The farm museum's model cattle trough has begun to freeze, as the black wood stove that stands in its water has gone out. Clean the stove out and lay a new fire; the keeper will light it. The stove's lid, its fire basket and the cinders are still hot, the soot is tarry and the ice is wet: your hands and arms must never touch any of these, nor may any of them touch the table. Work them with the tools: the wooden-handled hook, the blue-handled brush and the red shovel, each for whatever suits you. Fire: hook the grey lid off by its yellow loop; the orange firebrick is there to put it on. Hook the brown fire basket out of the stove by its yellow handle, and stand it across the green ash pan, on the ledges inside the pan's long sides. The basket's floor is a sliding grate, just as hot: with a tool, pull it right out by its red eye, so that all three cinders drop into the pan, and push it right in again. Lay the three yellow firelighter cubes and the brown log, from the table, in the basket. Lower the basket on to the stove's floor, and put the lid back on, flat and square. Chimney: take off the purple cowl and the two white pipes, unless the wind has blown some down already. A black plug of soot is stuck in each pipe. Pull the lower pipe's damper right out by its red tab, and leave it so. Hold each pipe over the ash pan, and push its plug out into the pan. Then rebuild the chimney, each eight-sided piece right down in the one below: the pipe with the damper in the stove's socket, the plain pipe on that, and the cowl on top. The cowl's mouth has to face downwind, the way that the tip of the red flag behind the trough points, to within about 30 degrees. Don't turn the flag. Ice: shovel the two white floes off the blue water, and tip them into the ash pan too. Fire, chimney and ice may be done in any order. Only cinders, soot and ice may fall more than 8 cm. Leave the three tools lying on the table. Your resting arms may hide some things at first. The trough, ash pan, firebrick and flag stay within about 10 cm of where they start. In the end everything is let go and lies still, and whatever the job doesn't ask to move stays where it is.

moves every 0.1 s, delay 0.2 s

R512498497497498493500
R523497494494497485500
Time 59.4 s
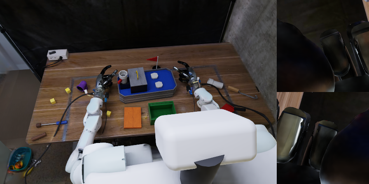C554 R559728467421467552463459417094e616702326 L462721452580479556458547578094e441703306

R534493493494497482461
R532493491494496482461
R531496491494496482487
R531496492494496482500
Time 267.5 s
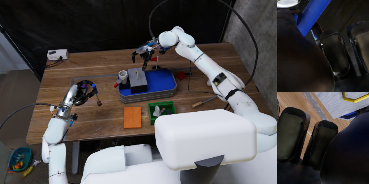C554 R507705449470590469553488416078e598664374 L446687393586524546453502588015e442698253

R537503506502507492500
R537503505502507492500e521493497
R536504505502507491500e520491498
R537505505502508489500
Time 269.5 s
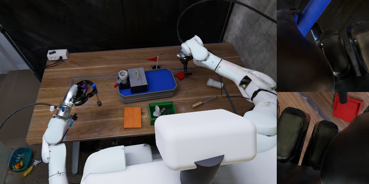C554 R577721459518598487497487401078e621657368 L446687393586524546453502588015e442698253

R535519498501507491500e503497500
R535516500501506491500
R534516500501507492500
R534519499501507492500
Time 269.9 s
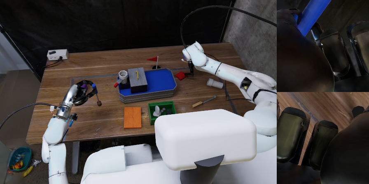C554 R589727459527595487488490401078e622658368 L446687393586524546453502588015e442698253

R532522497501507491500
R531523496501507491500
R517516496500504495500e496500502
R515515496500504495500e495499503
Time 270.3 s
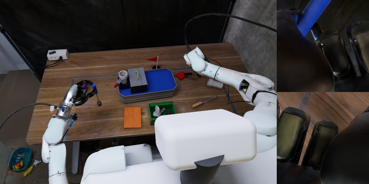C554 R603735459538592486476495403078e621660368 L446687393586524546453502588015e442698253

R517511500502504493500
R518512499501505494500
R510510497500503497500
R508509497
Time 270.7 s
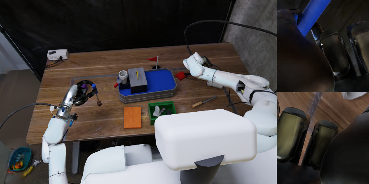C554 R609739459543589486471499404078e619661368 L446687393586524546453502588015e442698253

R508509498500501498500
R511509497e499497502
R508508497e500496502
R507503500
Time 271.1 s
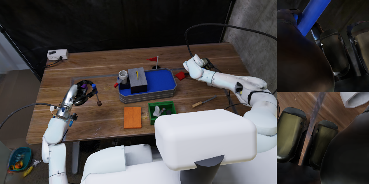C554 R612743458544588485469499405079e618662368 L446687393586524546453502588015e442698253

R507503501500501499500
R508505499
R507506498
R504505497
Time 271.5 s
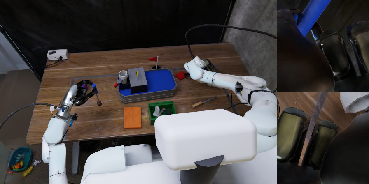C554 R614744458545588485468500405079e618662369 L446687393586524546453502588015e442698253

R503503497
R502502498e499497502
R501502499e498497502
hold
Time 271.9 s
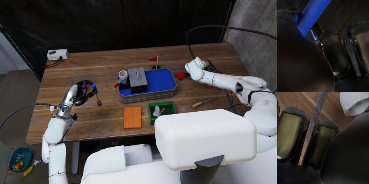C554 R615745457545588484468499405079e618662368 L446687393586524546453502588015e442698253

hold
hold
hold
R506510497501501499493
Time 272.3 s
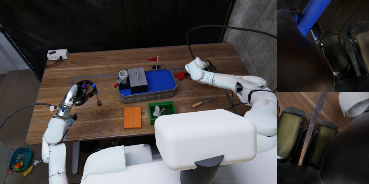C554 R616745458545588485468500405078e618662368 L446687393586524546453502588015e442698253

R511520495501501499493
R513525492
R511524492
R506514495499500500460
R502506497499500500460
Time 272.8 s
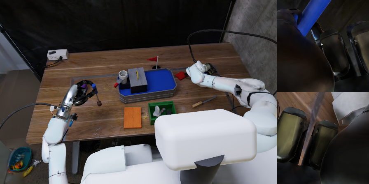C554 R620752456546587485468501405074e617664367 L446687393586524546453502588015e442698253

R500501499500500500460
R500501499500500500460
R500501499500500500460
R500492499
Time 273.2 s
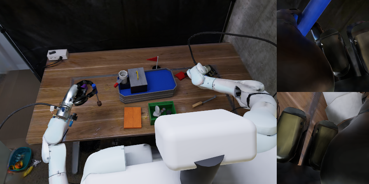C554 R620754456546587485468501405047e618665367 L446687393586524546453502588015e442698253

R500482499
R501474501
R502470503
R502481502
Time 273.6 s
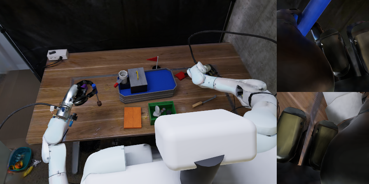C554 R620747455546587484468500405047e620663367 L446687393586524546453502588015e442698253

R502492502
hold
hold
R492491491499498506490
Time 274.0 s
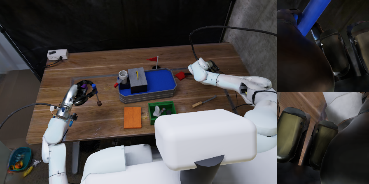C554 R619744455545588485469500405047e625659366 L446687393586524546453502588015e442698253

R483483482499495512490
R488482487500496510490
R489482488500496511490
R483482484500495515490
R480478484500494516490
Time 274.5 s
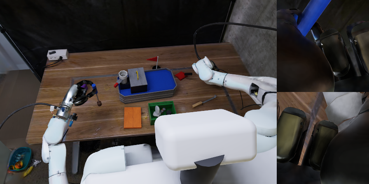C554 R612738448530594486476493403047e634654360 L446687393586524546453502588015e442698253

R480478483500494515490
R479480483500494514490 L514496499
R479481483500495514490 L528492499
R477482484500494515490 L537489498500504499490
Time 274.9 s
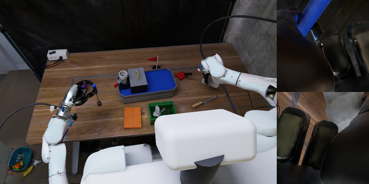C554 R602731441510599486486488402047e643649352 L449686393585525546452502588015e443698253

R477482485500493515490 L537490498500506499490
R478483485500494515490 L536491499500508500490
R478483485500495514490 L537490499500509500490
R477485485500495513490 L537490499501510500490
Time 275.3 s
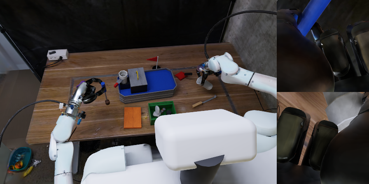C554 R593725435491599485498485401047e649644344 L461683393588525540458502591015e443698253

R475486485500494514490 L538490499501511500490
R475488484499494515490 L537490500500510500490
R476489484499494515490 L537490500500510500490
R476491484500494514490 L537491499501511500490
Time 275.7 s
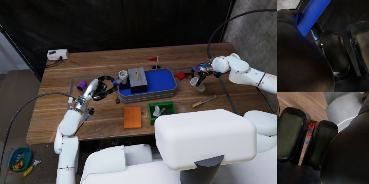C554 R581720428472594482509484402047e653641338 L475680393593525527471502596015e441699257

R475492484500494514490 L537491499501511500490
R474495482500494515490 L537492500500510500490
R472500476499494517490e503520479 L537492500500510500490
R467502469497493520490e503517479 L538492500500511500490
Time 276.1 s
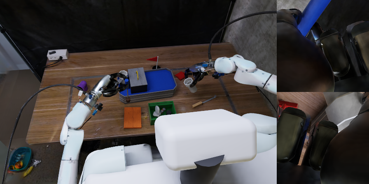C554 R570715423456588479521488403047e654643332 L491676393596525512487502599015e437700266

R465503468497492521490e502514483 L538493500501510500490
R467506468497492520490 L538494500501510500490
R473509472497493516490 L537496500500510499490e494500525
R476509475497494514490 L537496501500510500490e494500528
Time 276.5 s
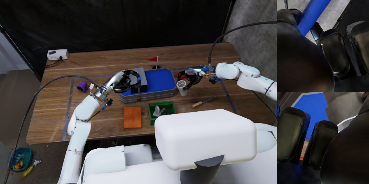C554 R557715413437573472534493406047e655648328 L506674393597525499501501600015e435701275

R475507476498495514490 L537497501500510500490
R476510475498495513490e496534489 L538497501500510500490
R476511474498495512490e494541486 L538498502500510500490
R479510475498498509490 L535498502500508500490
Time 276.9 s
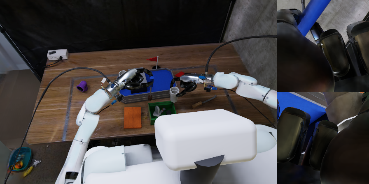C554 R548717405429561466542498409047e654654325 L519673393596525487513502599015e435701284

R483509478498499504490 L529499502500505500490
R486507482e497517488 L524499501
R491503490e496520488 L514499501
R495499495 L512499500
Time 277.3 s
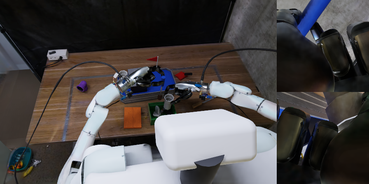C554 R541720397426556463545499410047e653663322 L530673394595526480520502598015e437703293

L512499501
L513499500
Re496515493 L511499500
Re495517491 L510499500
